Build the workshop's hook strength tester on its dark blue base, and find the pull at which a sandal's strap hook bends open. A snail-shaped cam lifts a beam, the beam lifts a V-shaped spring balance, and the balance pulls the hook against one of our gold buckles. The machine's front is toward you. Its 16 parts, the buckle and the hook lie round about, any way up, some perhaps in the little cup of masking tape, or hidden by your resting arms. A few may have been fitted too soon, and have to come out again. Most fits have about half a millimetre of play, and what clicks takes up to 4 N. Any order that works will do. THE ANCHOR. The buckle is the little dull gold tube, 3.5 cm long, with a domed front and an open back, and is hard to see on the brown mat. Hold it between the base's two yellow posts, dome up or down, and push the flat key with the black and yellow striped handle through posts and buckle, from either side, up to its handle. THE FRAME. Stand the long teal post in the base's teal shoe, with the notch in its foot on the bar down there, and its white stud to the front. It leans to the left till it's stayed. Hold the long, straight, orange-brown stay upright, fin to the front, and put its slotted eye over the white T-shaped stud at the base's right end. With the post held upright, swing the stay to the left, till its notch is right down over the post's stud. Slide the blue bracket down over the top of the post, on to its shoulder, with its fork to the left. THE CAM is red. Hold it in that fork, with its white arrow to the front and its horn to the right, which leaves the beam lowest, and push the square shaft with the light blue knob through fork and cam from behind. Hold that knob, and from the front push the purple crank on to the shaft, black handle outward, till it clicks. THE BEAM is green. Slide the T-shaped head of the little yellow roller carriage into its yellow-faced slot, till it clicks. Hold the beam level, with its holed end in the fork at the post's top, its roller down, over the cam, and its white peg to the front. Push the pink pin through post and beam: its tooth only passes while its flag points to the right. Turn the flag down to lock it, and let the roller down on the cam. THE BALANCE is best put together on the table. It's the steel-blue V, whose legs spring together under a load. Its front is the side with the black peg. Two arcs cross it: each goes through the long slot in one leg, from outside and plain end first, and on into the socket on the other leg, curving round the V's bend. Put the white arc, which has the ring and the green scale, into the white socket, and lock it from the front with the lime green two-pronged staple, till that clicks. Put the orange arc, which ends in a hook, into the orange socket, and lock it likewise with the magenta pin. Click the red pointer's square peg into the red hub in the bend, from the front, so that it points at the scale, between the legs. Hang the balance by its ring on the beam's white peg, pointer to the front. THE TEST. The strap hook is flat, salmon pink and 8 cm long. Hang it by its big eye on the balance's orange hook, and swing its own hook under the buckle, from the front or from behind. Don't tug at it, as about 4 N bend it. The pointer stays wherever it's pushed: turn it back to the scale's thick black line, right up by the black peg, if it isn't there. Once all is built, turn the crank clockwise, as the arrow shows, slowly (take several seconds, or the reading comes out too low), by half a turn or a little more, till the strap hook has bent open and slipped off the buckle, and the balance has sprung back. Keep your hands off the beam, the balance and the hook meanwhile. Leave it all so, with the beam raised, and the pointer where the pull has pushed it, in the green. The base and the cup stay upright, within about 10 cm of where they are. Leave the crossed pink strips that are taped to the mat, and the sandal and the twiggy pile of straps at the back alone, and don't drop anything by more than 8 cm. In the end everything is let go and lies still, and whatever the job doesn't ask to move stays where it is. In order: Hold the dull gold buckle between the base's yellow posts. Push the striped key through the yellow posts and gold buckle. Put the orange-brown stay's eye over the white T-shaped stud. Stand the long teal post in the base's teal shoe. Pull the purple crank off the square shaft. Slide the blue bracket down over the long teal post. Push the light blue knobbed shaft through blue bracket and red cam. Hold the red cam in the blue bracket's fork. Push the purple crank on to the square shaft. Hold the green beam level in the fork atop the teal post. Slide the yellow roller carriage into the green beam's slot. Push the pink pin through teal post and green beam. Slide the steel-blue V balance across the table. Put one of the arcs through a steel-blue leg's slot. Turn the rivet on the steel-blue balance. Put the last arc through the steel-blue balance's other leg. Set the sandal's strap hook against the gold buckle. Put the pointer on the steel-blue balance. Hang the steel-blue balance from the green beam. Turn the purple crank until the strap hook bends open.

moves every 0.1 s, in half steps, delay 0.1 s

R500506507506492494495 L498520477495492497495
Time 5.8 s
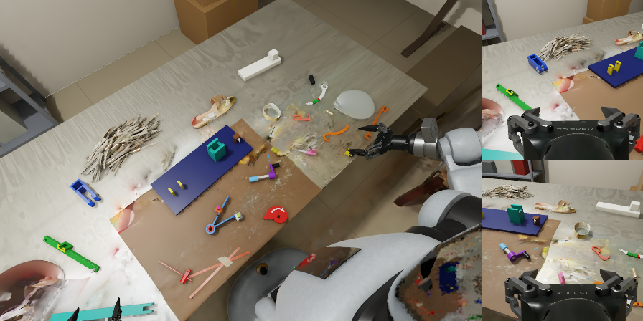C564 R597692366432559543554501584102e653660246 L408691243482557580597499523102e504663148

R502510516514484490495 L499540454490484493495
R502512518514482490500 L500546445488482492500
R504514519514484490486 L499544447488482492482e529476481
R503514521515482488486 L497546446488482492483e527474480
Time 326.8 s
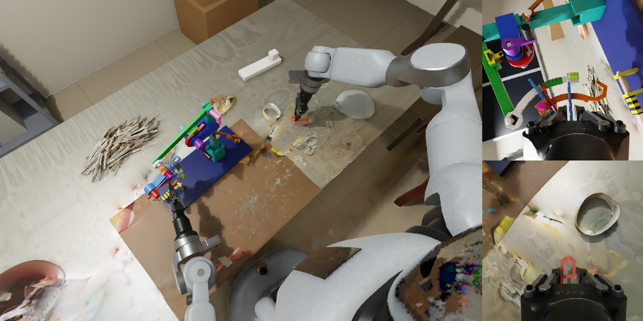C564 R559727411491600496506504600026e616607356 L444696325461513591481596478013e485675166

R458472440494512517490 L536512485490514505500
R458474440494514517490 L539516494487518509500
R458474440493514515490 L540518500487520509500
R460478436493512515490e536488485 L539520499486522507500
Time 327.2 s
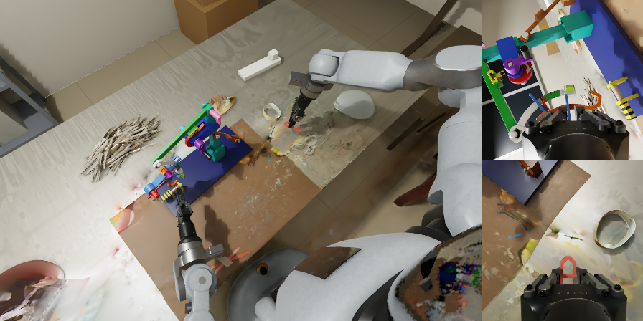C564 R551721400479598494515510598026e626606353 L451699323471519594474593473013e481671162

R459478435494512517490e533484486 L542518498485522509500
R464478438495512516490 L538514501486520510500
R462480437495512516490 L539514499489520510500
R459480435494512517490 L537512498489522510500
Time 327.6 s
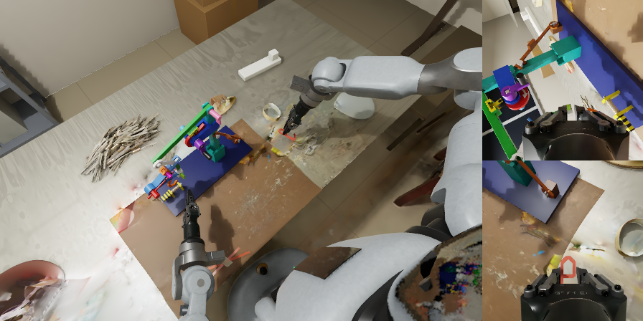C564 R543717388467594493524516596026e633604349 L459703323483527595464588469013e473667161

R461484435492510516490 L535514497486520510500
R460486436494510517490e522494488 L533510497486520510505
R457486434494510517490e519490489 L535508497486522510505
R464488434495510516490 L533508497488520511500
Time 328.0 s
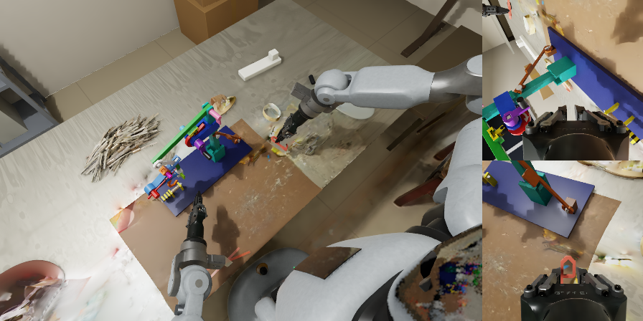C564 R534714376455589492530524592026e639605346 L467706322495535593453582467015e467664161

R460488436494510517490 L533508497489520510500
R461492432494508517490 L534510496487520509500
R460494433494508517490 L529508495486520510500
R458496432493508519490 L532506495486520510500
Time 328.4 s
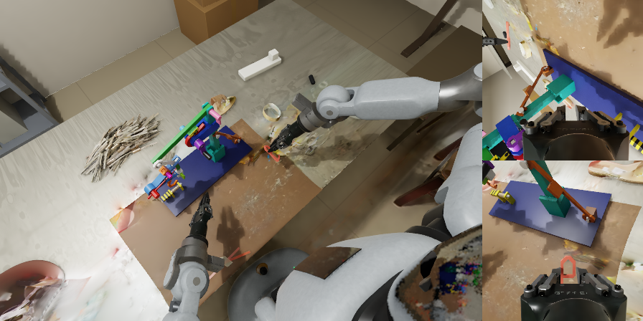C564 R526711364444582493534531589026e643606344 L473708321506544590443575467017e460662163

R458498432493506519490 L532504495486520510500
R461500435494506517490 L532504495487520509500
R461500435494506517490 L530504493486520507500
R461502432493504519490 L529506492485520509500
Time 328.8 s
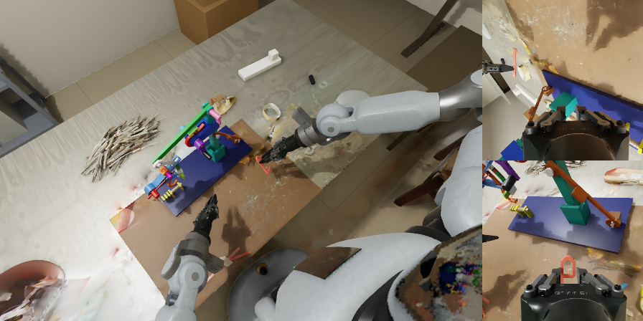C564 R518711352433574493534539586026e644609343 L480710320515554583433568468017e455660167

R461504432491504518490 L528502494487520509500
R461508432491502518490 L530502493486520507500
R459508431491502518490 L529504492484520506500
R462510433491500518490 L528500494487520506500
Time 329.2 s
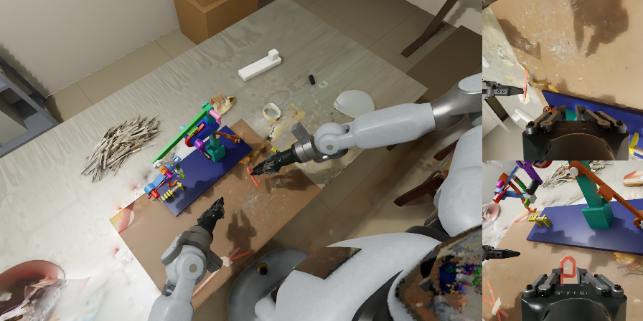C564 R509711341423563492530548583026e642613343 L486711318523564574425560471017e450660173

R461510432491500518490e483546501 L528502494487520506500e457488544
R463512436491500518490e483550501 L528502494487520506500e452480548
R466510445492500516490 L519504493487518506500
R476510460495500511490 L513504494490512505500
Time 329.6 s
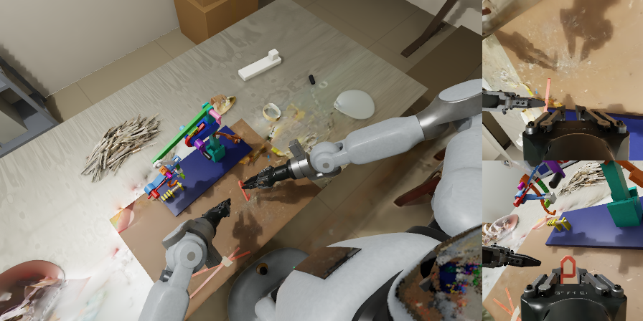C564 R501712328415552489524556579026e639621344 L492711316531571563420555477017e443659181

R488506482 L519504493488516504500e466484545
R498504496 L527504491484520502500e457476556
L516506494487518506500
L509506497492510505500
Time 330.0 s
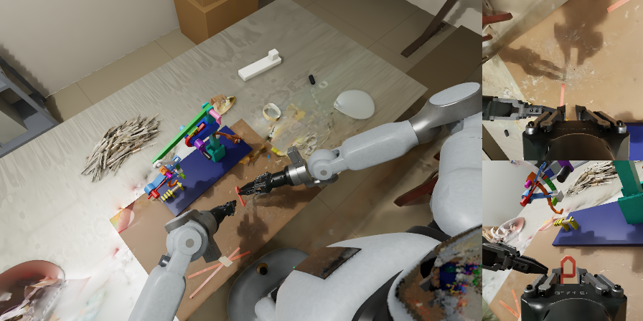C564 R499713324413549488522558579026e637624344 L497712315536577552416551482017e437656190

L512504496492508502500e475478531
L510504495492508502500e467470536
L502504497493508503500
L506506494493508500500
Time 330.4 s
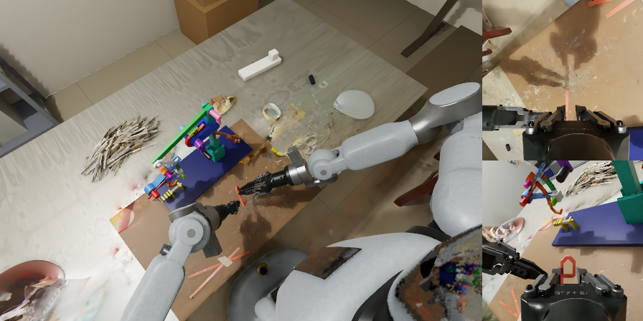C564 R499713324413549488522558579026e637624344 L500712314538581545414549485017e433653197

L507504497493508500500e478476531
L507504497494506501500e472468532
L502504497493506503500
L505504496494504501500
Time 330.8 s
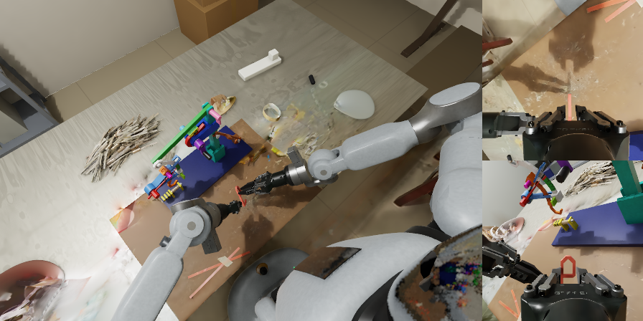C564 R499713325413549488522558579026e637624344 L502712313540583540413548488017e429650202

Le489484514
L498504499e488482507
L496504500
L498504499
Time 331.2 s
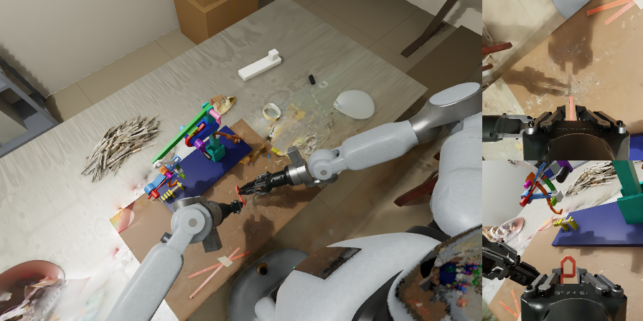C564 R499713325413549488522558579026e637624344 L502712313540583538413547489017e428648204

L497502501
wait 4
L504512505
L508520510
L513522509e492490523
